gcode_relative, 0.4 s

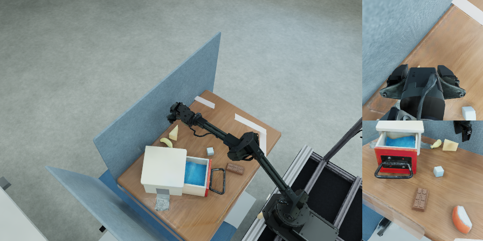R 518 -30 77, 25 -25 -94, -71 -70 0, 56. Camera 96 428 967, 38 -42 -82, -75 -67 0

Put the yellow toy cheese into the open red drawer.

G91 G1 X-6.9 Y21.2 Z-1.9 A1.9 B1.5 C-3.4 S56.0
